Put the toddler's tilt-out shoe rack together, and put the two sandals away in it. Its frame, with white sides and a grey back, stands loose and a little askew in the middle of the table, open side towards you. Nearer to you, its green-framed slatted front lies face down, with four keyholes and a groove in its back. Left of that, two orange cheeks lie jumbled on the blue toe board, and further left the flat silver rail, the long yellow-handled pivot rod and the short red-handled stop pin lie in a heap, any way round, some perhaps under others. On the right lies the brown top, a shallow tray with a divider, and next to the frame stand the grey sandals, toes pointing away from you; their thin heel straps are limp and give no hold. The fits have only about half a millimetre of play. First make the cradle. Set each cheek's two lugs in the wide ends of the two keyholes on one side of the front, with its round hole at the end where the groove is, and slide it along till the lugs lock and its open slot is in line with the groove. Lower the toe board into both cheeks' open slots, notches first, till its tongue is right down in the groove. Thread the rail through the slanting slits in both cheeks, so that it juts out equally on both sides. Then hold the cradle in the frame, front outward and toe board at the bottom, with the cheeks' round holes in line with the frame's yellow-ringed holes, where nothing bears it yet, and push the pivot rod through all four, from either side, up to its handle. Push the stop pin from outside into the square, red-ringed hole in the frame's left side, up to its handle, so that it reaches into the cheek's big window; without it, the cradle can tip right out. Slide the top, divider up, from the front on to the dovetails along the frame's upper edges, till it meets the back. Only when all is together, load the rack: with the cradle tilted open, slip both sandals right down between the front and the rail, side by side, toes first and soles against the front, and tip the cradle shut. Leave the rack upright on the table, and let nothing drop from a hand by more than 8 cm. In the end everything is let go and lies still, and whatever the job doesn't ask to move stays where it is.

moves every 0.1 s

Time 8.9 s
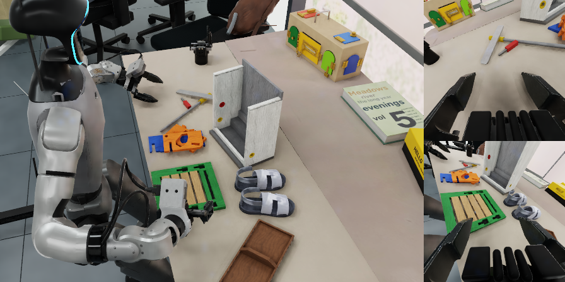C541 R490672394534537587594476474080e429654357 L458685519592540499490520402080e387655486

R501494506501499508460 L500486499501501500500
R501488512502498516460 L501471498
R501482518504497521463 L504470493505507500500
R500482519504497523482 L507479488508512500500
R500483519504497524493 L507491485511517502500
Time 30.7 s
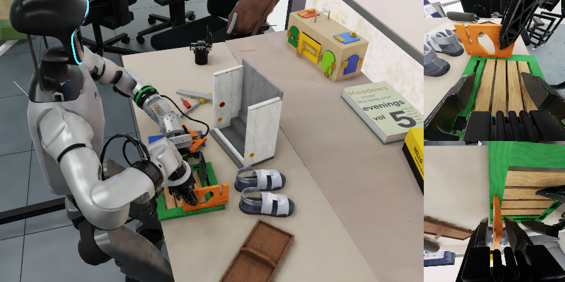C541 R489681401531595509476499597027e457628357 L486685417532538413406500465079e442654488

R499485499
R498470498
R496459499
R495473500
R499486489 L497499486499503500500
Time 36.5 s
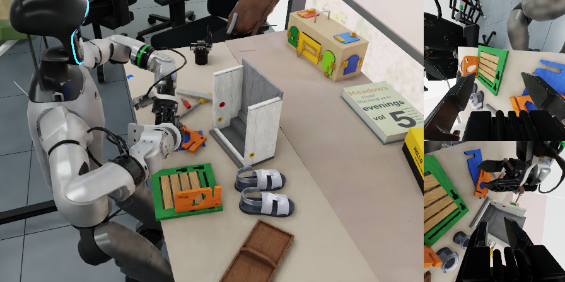C541 R480653429518554582502416555027e450621353 L468672445494564423470572562079e436636503

L507502511508514485500
L507502511508514485500
L507502511508513485500
L507501511508513485500
L508501511509513486500
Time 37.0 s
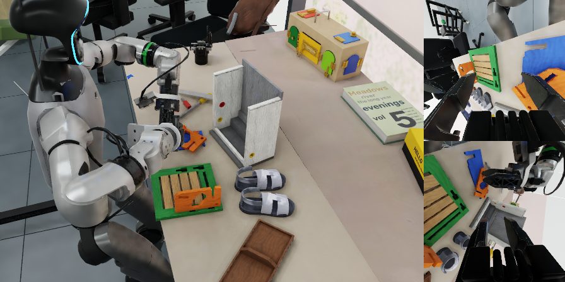C541 R480653429518554582502416555027e450621353 L469674449493575434501566575079e439636501

L508501511509514486500
L509502512510513488500
L509503513511512489500
L509503513513511490500
L509504514514511491500
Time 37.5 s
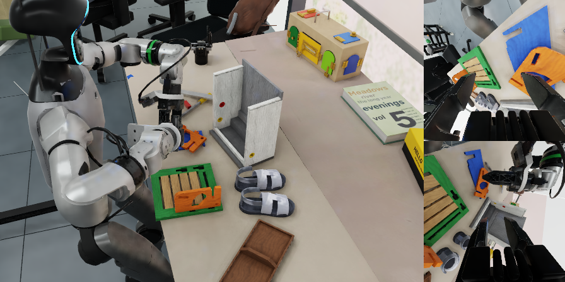C541 R480653429518554582502416555027e450621353 L472676453494585448526552581079e443636499

L509504515516511492500
L509505515517510494500
L509507516518509495500
L508508517519508496500
L508508517518507497500e511485493
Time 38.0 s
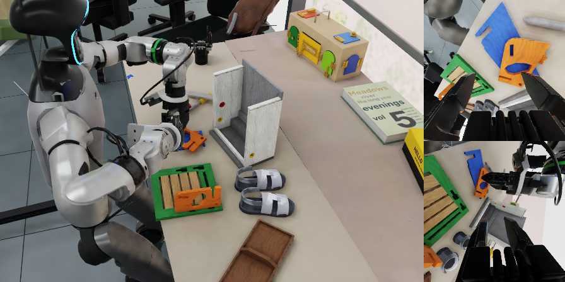C541 R480653429518554582502416555027e450621353 L476679460497597475547524585079e449633495

L507506515516506497500e510484494
L506506513514504498500
L503504507508502499500
L504503506507502499500
L506502507508502498500
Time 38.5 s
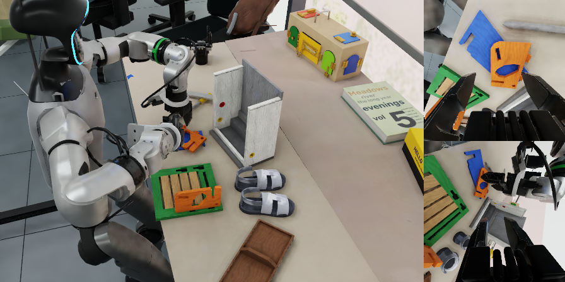C541 R480653429518554582502416555027e450621353 L477681463498600492554508584079e452629493

L507502508509503498500e506488494
L507502510510502498500e506486494
L505502508507501498500
L502502505504499500500
L502499502
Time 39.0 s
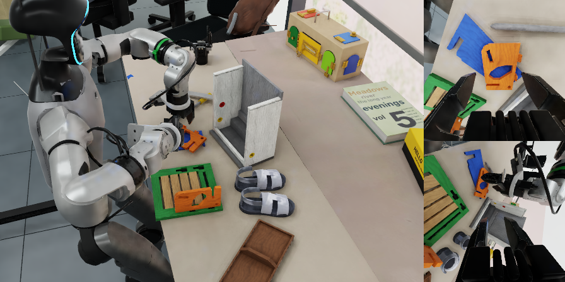C541 R480653429518554582502416555027e450621353 L478682466499600502558499582079e453626491

L503498501
L504498501
L503497501
L503498500
L502498499
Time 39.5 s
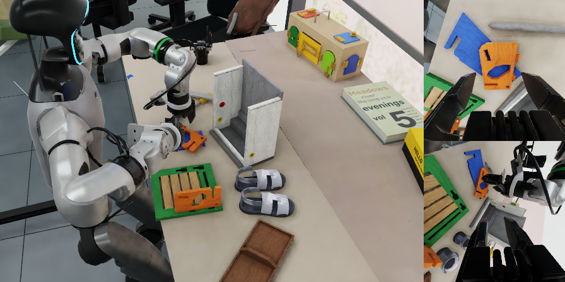C541 R480653429518554582502416555027e450621353 L479682466500600504557497582079e454625491

hold
hold
hold
hold
L500506500
L501510500
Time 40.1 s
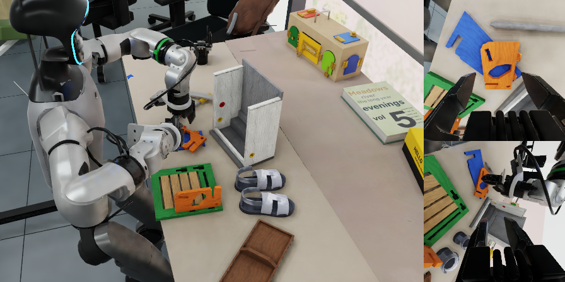C541 R480653429518554582502416555027e450621353 L479683466499600502556499583079e454626491

L502513501500500499500
L503508502
L503507502e500495500
L502507501e501493500
L501510503502500499500
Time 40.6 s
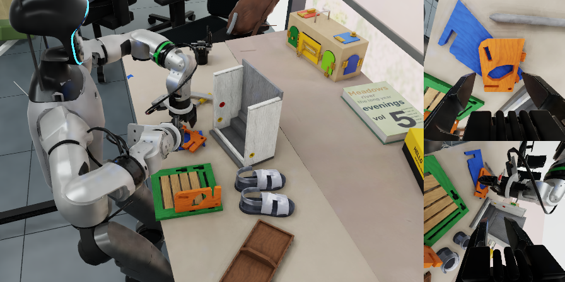C541 R480653429518554582502416555027e450621353 L480686465500600501556499583079e454626490

L499512503
L500510502
L499507502
L500504502
L499503502
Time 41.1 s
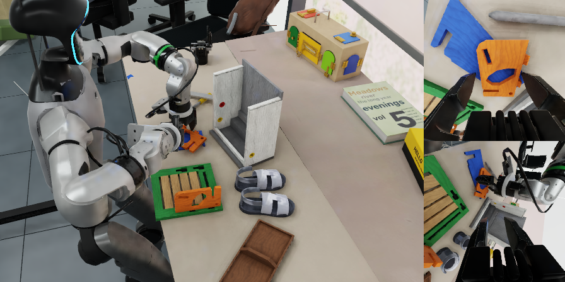C541 R480653429518554582502416555027e450621353 L480689465501600502556498583079e454628490

L499502502
L499502502
L499502503
L499502502
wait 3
L500500501500500500460
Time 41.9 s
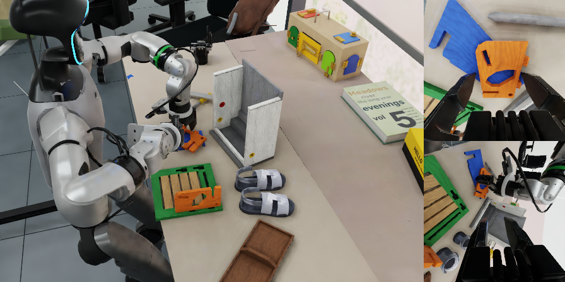C541 R480653429518554582502416555027e450621353 L480689466500600502556498583072e454628490

L500500501500500500460
L501500501501500499460
L501500501500500499460
L500500501500500499460
L501489500500499500490
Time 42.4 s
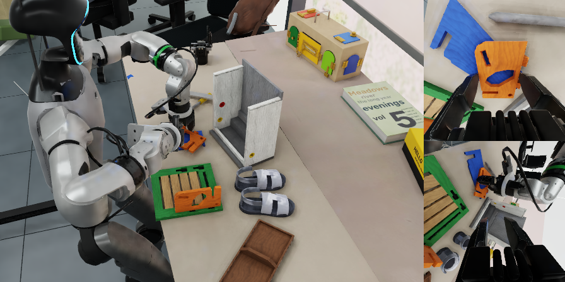C541 R480653429518554582502416555027e450621353 L480689466502600503556497583066e454627490

L501477499499498500490
L501473491493493504490
L501476484489489506490
L503480479486486507490
L504481476484484507490
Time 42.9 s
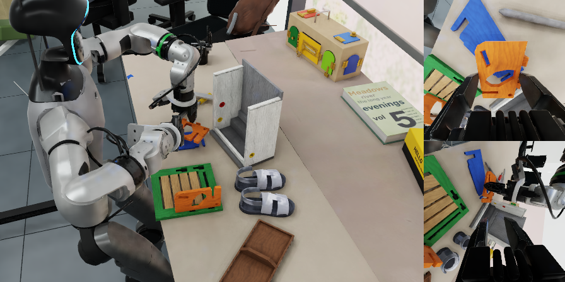C541 R480653429518554582502416555027e450621353 L482679463498600493544507590066e455621489

L505481475484483507490e503486493
L507481475484483506490e503486493
L506481475483483507490
L506482475483483507490
L507479475483483507490
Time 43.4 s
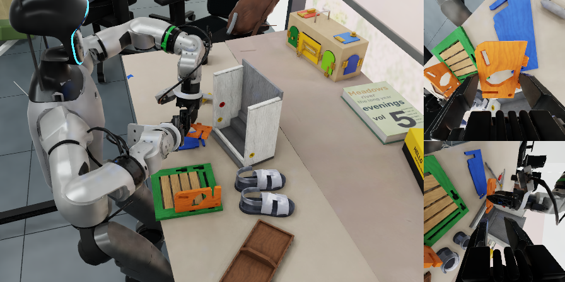C541 R480653429518554582502416555027e450621353 L485672454493596472518529594066e456617487

L508479475483483506490
L508478475483482506490
L509478475483482506490
L509477476483482506490
L510477476483482505490
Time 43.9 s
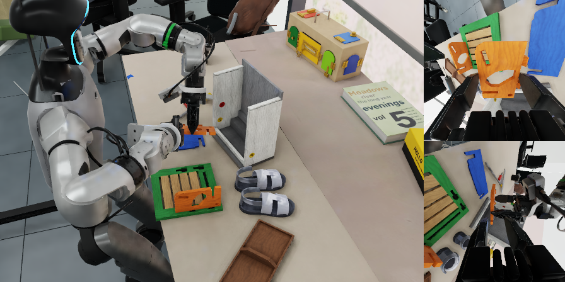C541 R480653429518554582502416555027e450621353 L488665446495587450491549587066e456615487

L507483483488488503490
L504489489493495501490
L502493494496499500490
L502493495
L501493495
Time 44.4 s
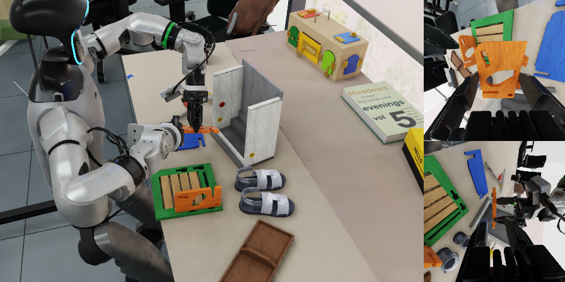C541 R480653429518554582502416555027e450621353 L489663443498583445483554583066e455614488

L501494495
L501495496
L501497497
L501498498
hold
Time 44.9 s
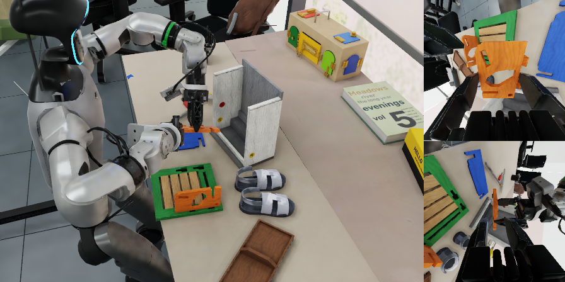C541 R480653429518554582502416555027e450622353 L489662442498582443483556581066e455614487

hold
hold
R501507510
R503511518
R504513520500499499500
R504510511
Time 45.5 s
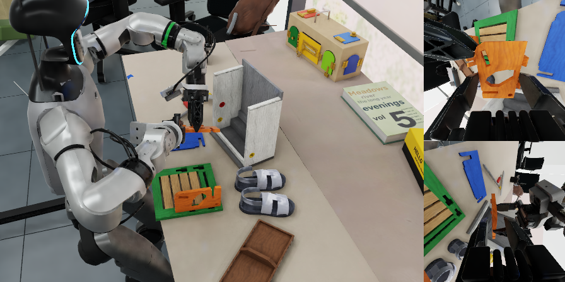C541 R480656435516553583502416553027e455629355 L489661442498582443484556581066e455614487

R505509508
R504507509
R504506510
R504506508
R503505507
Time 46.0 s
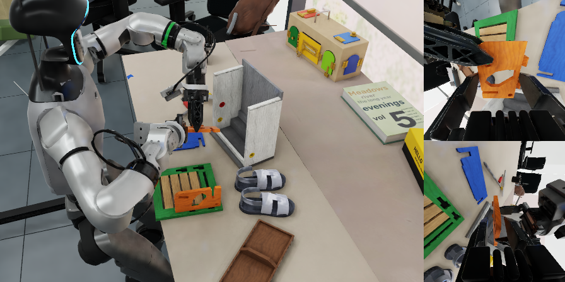C541 R481659439516554583502416554027e458634358 L489661442498582443484556581066e455614487

R503504507
R503503507
R503503507
R502502504
R501500502
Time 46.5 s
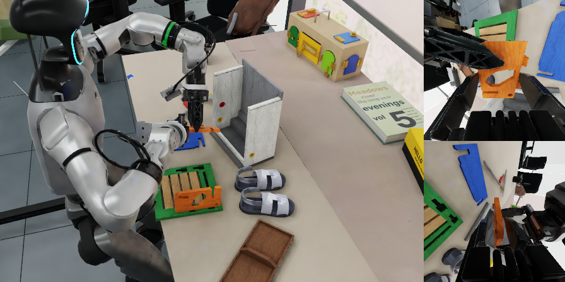C541 R482661442516554583502416554027e460636360 L489661442498582443484556581066e455614487

hold
hold
R500498501
R500498501
hold
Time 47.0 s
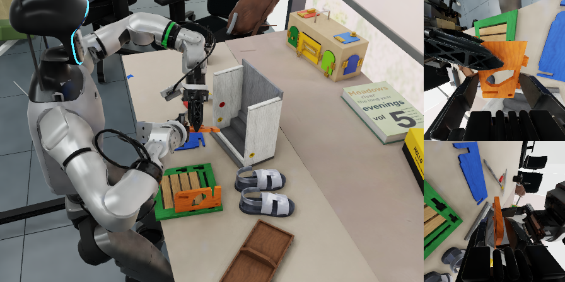C541 R482661442517554582502416555027e460636361 L489661442498582443484556581066e455614487

hold
hold
hold
R500500500500500500472
R500500500500500500472
R500500500500500500487
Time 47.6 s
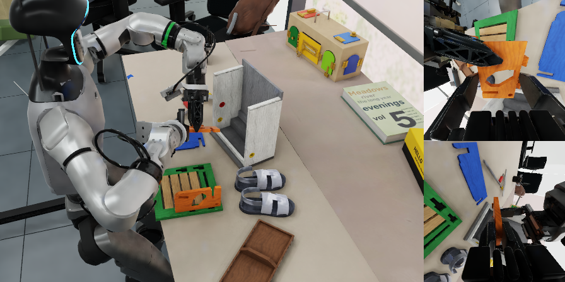C541 R482661442517554583501416554008e460636361 L489661442498582443484556581066e455614487

R500500500500500500493
R500500500500500500493
R500500500500500500493
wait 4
L500500500500500500515
L500500500500500500515
L500500500500500500512
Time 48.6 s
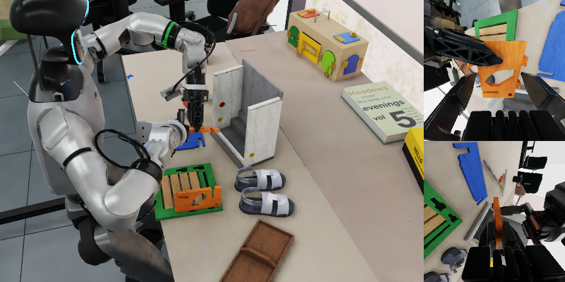C541 R482661442517554582501416555008e460636361 L489661442498582443484556581078e455614487

hold
hold
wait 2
L500487509
L500475517500499501500
L499478515
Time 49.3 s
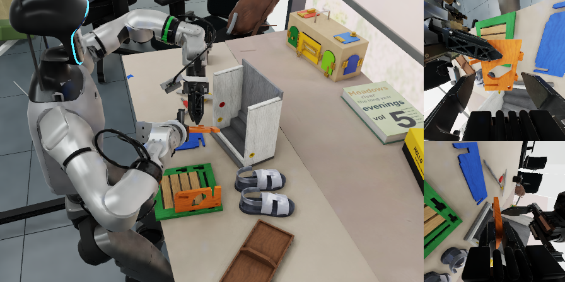C541 R482661442517554582501416555008e460636361 L489656445498582443484556581079e454613488

R500505498492499498493 L497494509495495505500
R500511496484499496493 L495506504490491509500
R499515494479498495493 L494511502487488512500
R499518492478498495493 L495513500486487513500
R500518491477498495493 L495513499487486513500
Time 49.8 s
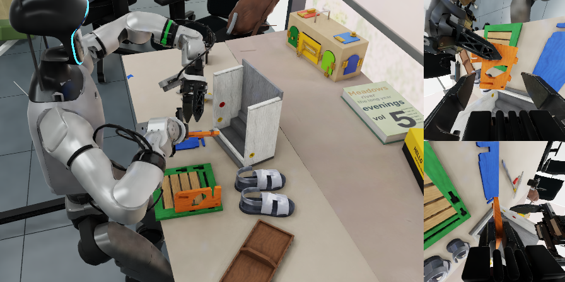C541 R482665440519569570495430571008e464635364 L487658446496573432467563570079e453615491

R500518492477499495493 L495513499487486513500
R500517491477499495493 L495513499488486514500
R500517490477499495493 L495514499488486514500
R501517490477499494493 L496513500489485514500
R502517490477499494493 L496513500490485515500
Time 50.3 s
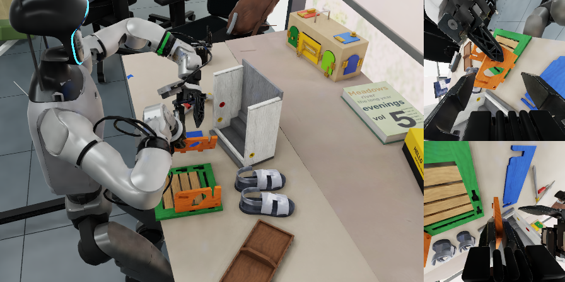C541 R481672437523588541486461591008e470635373 L485665446499558418438564546079e450622495

R503517490476499494493 L495513500490485515500
R503516489476499494493 L495514500490485515500e490515509
R503516489476500494493 L495514500491485516500
R503515489476500493493 L496512499491485515500
R503510492485500495493e507489518 L496511499491485515500
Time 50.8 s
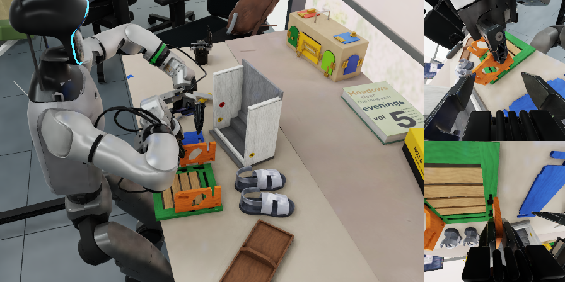C541 R481678435530595511480495598008e475634383 L483671445506546411417552521079e446628498

R504505494493501497493e505484507 L495514500491485516500
R502503494497502500493 L495515500492485517500
R497503497 L495515501493485517500
R499501498 L494515501494485518500
Re502486502 L493516501494486518500
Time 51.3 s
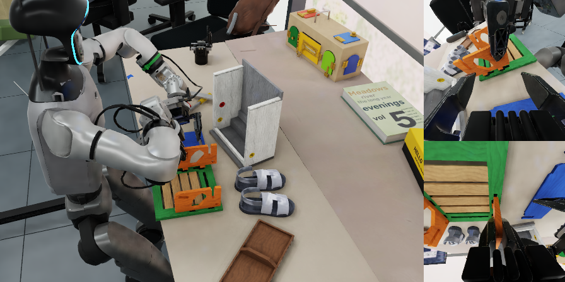C541 R482679433532594507481499598008e476631385 L481677445516538409405531496079e443631500

Re503484503 L495511501496491512500
R499502498 L495510501497492511500
R498503498 L495510500497492512500
L494512500496491513500
Re501487503 L495509501498494509500
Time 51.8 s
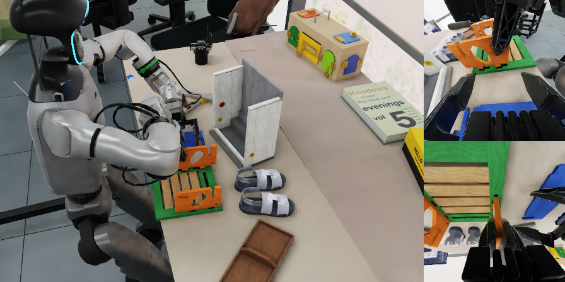C541 R482679433532595506481500598008e477628386 L480681445522536409403516483079e442633500

Re502485504 L495508501498495508500
L494509500498494509500
R499502499 L494510501497493511500
L493510500497494510500
L495507501499496507500
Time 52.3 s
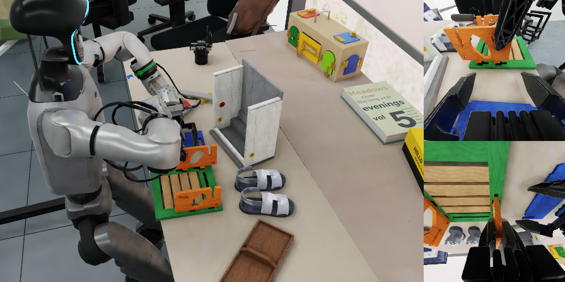C541 R482679433532595506481500598008e477625387 L479683445526536410404503473079e441635500

Re500492502 L495505500500499504500
Re500493502 L495503500e495503502
L496503501e495503502
L496502500
L496501499
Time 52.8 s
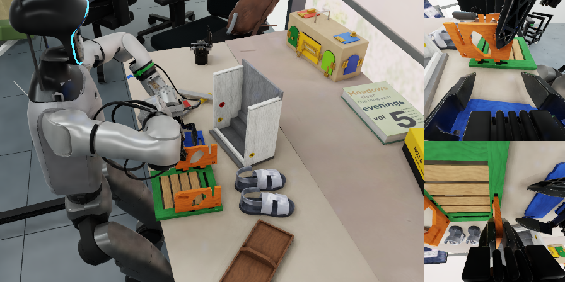C541 R482679433532594506481500598008e477623387 L479684445527536411404501471079e440635501

L496502500
L497501500
L499501501
hold
hold
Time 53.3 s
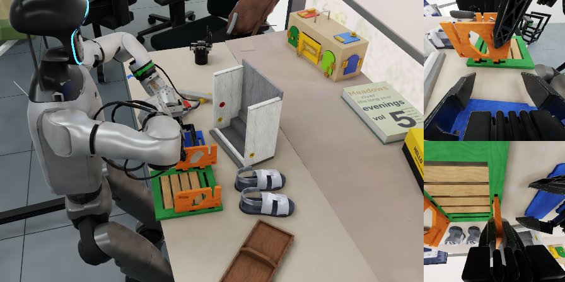C541 R482679433532595506481500598008e477623387 L478684445526536410404501473079e440635501

hold
R499501500500499500493
R497503500501498500493
R497504500
R499505500
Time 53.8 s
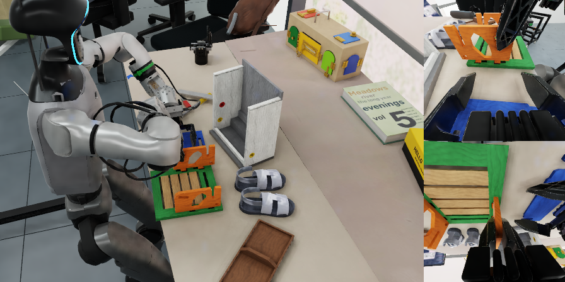C541 R481680433531595507480499598008e477623387 L478684445526536410404501472079e440635501

R501504499
R500504499499500500493e500497502
R499505499e500496503
R499505498
R499504497
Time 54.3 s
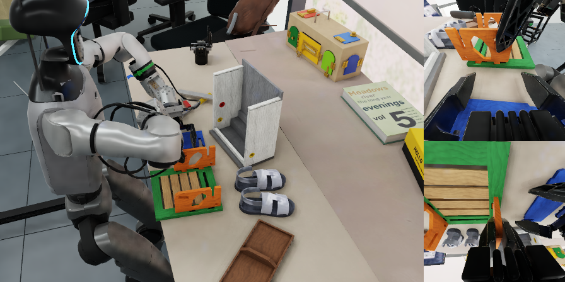C541 R481681433532594507480500598008e477623388 L478684445526536411404501472079e440635501

R499503498
R499502498
R499502498
R499502499
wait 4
R500500500500500500521
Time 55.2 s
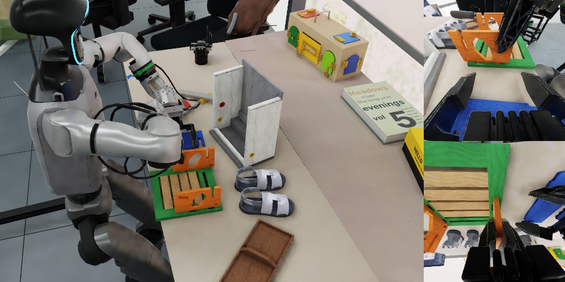C541 R480681433531595507480500598010e477623388 L478684445526536411404501472079e440635501

R500500500500500500521
R500500500500500500515
hold
R500485499
R499470498
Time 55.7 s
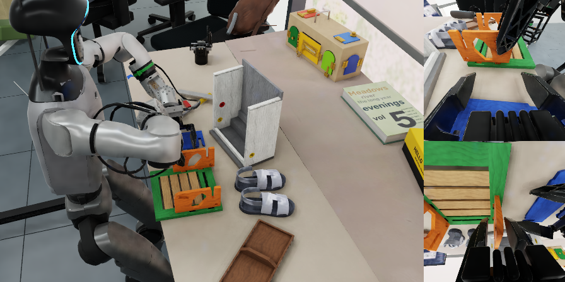C541 R481679432532595506480500598027e477622387 L478684445526536411404501472079e440635501

R497458498
R496471499
R498485488 L497501490499501500500
R503492476e489487474 L495502480499503500500
R506493468e484487465 L493502472499505500500
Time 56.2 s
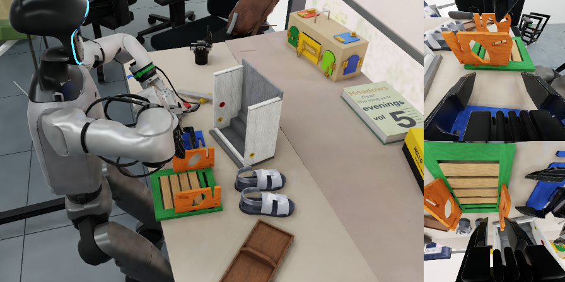C541 R482669428532595506481500598027e475615381 L478684443525536410404500473079e441636500

R503497469 L493502473499506500500
R500500478 L494501481500504500500
R498500490 L497500483
R499501498 L499500482
R500500500 L500500485
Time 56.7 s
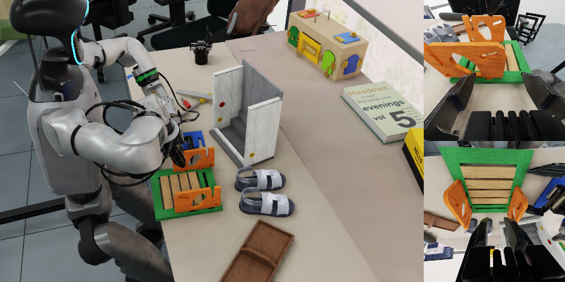C541 R482668419531595507480500598027e470612372 L476685433521536409403500477079e444637497

L496500490
L492499493
L489499494
L489500496
L491500497
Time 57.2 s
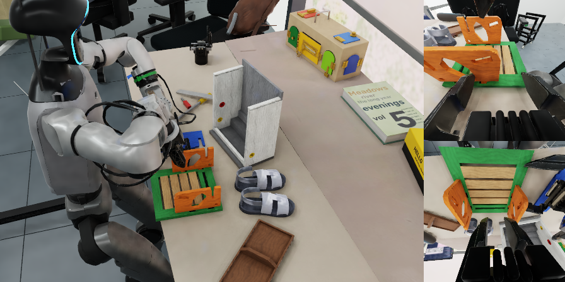C541 R482668419531595507480500598027e470612372 L474685431521536409403501477079e444637497

L490500497
L490500497
L489500496
L492500497
L495500498
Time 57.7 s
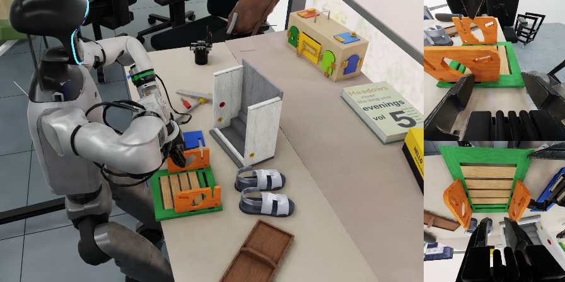C541 R482668419531595507480500598027e470612372 L472685431522536409403501477079e443637498

L496501498
L496501498
L496500498
L497500498
L497500498
L498500499
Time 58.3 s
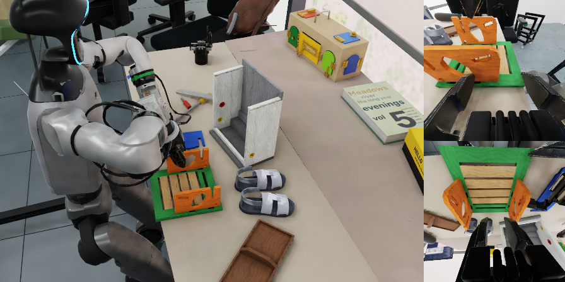C541 R482668419531595507480500598027e469612371 L471685430521536409403501477079e443637498

hold
hold
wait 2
R501498500508499502500 L502498508
R502495500515498505500 L504496517
R502494500519497507500 L503487525500501500500
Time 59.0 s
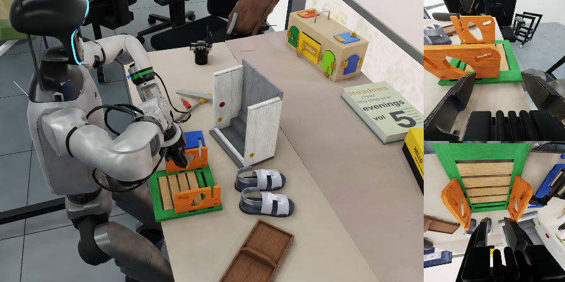C541 R483667418528594518480488597027e466612367 L470684434519536409402501480079e442636499

R501494503521495508500 L502480527
R500494503521496508500 L501480521503505497500
R501492503521497507500 L500485514507510494500
R501491503521498506500 L501490510510513492500
R502491502522500505500 L501495511513514492500
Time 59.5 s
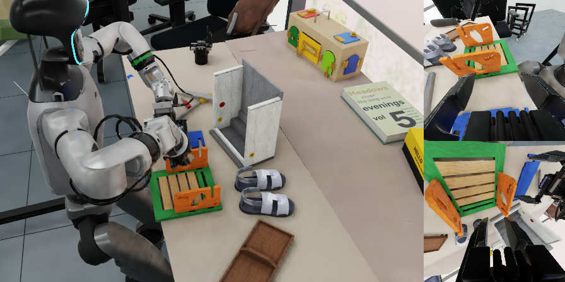C541 R484664419518586548480455587027e457612358 L471677441510543410401509493079e440628502

R503491502522502504500 L501497511513514492500
R503490502521503504500 L503498512513514491500
R504490502521504503500 L504499513513514491500
R504490500521506503500 L505499513513514491500
R504491499521508502500 L506499511513514491500
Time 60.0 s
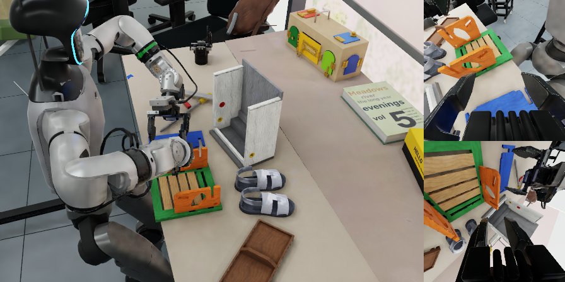C541 R486660419519567572488429569027e450613355 L470676446495559420404520521079e442623501

R505490500521509502500 L506499511513514490500
R505489500519510500500 L506499511513514490500e503496498
R505489500518511500500 L506499511513514490500e503497498
R505489499517513498500 L508499510512514490500
R506489499515515498500 L508499510512515489500
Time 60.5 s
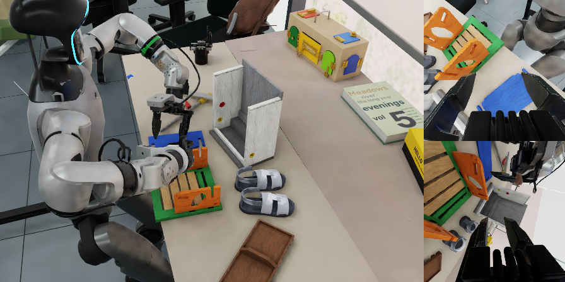C541 R488656418533545583496413549027e445613353 L470677450486575436416525548079e444620500

R506488499513517497500 L508499510512515489500
R506488499513519497500 L507499510512515489500
R504492499509514498500 L507500510512515490500
R502497499504507500500 L507501510512515490500
R501500499501503501500 L507501511512515490500
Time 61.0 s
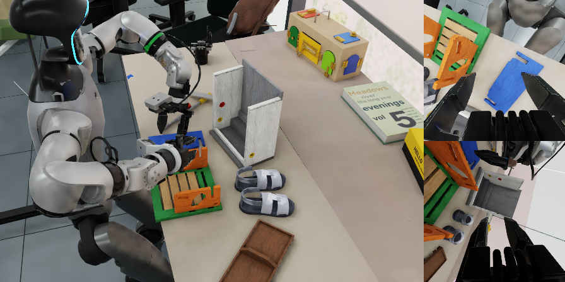C541 R490652418550533580499408539027e443612352 L472678455483588455434524571079e447618497

R500502499 L507502511512514490500
R500502499 L506503510512515490500
R500502499 L506504510512515490500
R499502499 L505505510512515490500
L505505511513515490500
